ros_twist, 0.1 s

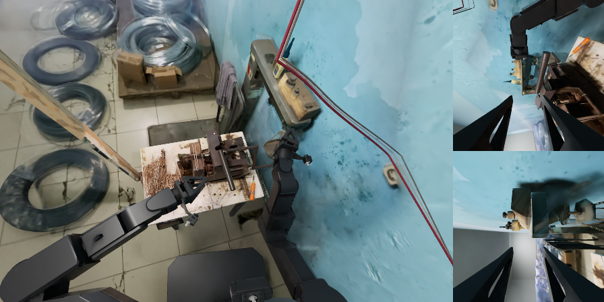R 695 -264 320, 92 -40 -2, -2 1 -100, 49. L 512 92 320, 45 -88 -14, -7 12 -99, 49. Base. Camera 297 116 982, 44 -16 -88, -10 -99 12

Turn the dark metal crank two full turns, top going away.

right_twist: {linear: {x: -0.064, y: -0.016, z: 0.253}, angular: {x: -0.04, y: -0.42, z: 0.01}}
right_gripper: {position: 0.050}
left_twist: {linear: {x: 0.000, y: 0.000, z: 0.000}, angular: {x: 0.00, y: 0.00, z: 0.00}}
left_gripper: {position: 0.050}
cmd_vel: {linear: {x: 0.000, y: 0.000}, angular: {z: 0.00}}
